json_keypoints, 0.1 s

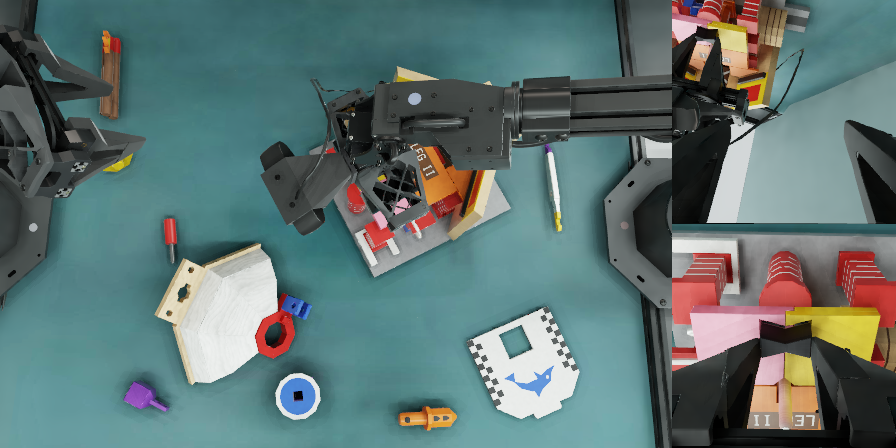R 41 -47 105, 1 1 -100, 88 47 1, 27. L 47 206 280, 23 -58 -78, 83 54 -15, 62. Camera -158 14 784, 21 -3 -98, 0 -100 3
{"right": {"points": [39.6, -47.7, 224.9, 19.7, -58.0, 104.7, 61.3, -35.7, 105.1]}, "left": {"points": [18.8, 275.1, 373.8, 80.7, 228.0, 273.6, 13.0, 183.6, 286.3]}}

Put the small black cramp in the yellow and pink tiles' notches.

{"right": {"points": [39.4, -46.7, 215.6, 31.1, -53.6, 95.6, 48.7, -44.2, 95.5]}, "left": {"points": [18.9, 275.3, 373.8, 80.1, 227.7, 273.7, 13.4, 184.1, 286.2]}}
